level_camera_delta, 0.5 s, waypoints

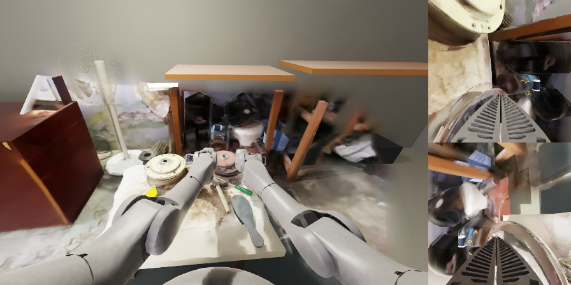R 152 559 798, 4 53 85, -2 85 -53, 0. L -25 558 805, 1 53 85, 1 -85 53, 0. Base. Camera 665, 1 50 87, 100 -1 0

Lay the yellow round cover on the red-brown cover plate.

R509471486500499501500 L491470488500502499500 B500500500
